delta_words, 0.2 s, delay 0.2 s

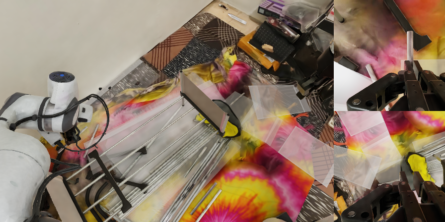R 382 509 305, 1 100 -1, -90 1 -43, 16. L -398 828 270, -26 92 -29, -75 -1 66, 7. Camera 890, 0 90 44, 100 0 0

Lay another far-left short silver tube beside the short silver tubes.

R open 1 L right 8 up 21 near 8 tipnear 1 tipright 1 close 7
